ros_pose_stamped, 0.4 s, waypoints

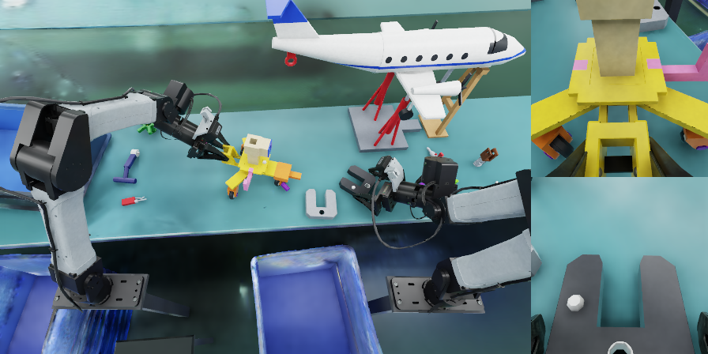R 285 -277 25, 51 70 -50, 82 -58 2, 97. L 345 114 91, -21 -84 -50, -97 25 0, 32. Camera -85 -3 714, 49 1 -87, 1 -100 -1
right_pose: {position: {x: 0.2853, y: -0.2774, z: 0.0253}, orientation: {x: -0.766, y: -0.402, z: -0.448, w: 0.224}}
right_gripper: {position: 0.0972}
left_pose: {position: {x: 0.3451, y: 0.1138, z: 0.0907}, orientation: {x: 0.531, y: -0.685, z: 0.308, w: 0.394}}
left_gripper: {position: 0.0320}

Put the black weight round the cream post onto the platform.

right_pose: {position: {x: 0.2870, y: -0.2745, z: 0.0155}, orientation: {x: -0.778, y: -0.393, z: -0.437, w: 0.221}}
right_gripper: {position: 0.0982}
left_pose: {position: {x: 0.3449, y: 0.1138, z: 0.0905}, orientation: {x: 0.530, y: -0.684, z: 0.308, w: 0.394}}
left_gripper: {position: 0.0200}
